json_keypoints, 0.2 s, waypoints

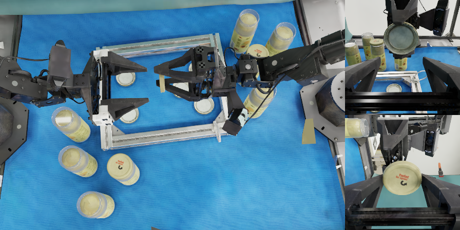R 4 -4 250, 0 100 0, 0 0 100, 53. L 3 44 230, 1 -100 0, -100 -1 1, 62. Camera -255 -12 784, 32 -1 -95, -6 -100 -1
{"right": {"points": [3.9, -123.8, 249.2, 4.5, -3.7, 213.0, 4.4, -3.9, 286.1]}, "left": {"points": [1.9, 163.8, 229.6, -38.0, 43.5, 230.6, 43.9, 44.2, 229.8]}}

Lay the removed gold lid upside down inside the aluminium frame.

{"right": {"points": [2.4, -123.8, 248.8, 2.3, -3.7, 219.1, 2.5, -4.0, 279.5]}, "left": {"points": [1.4, 162.8, 228.5, -39.6, 42.6, 228.5, 43.6, 43.0, 227.8]}}
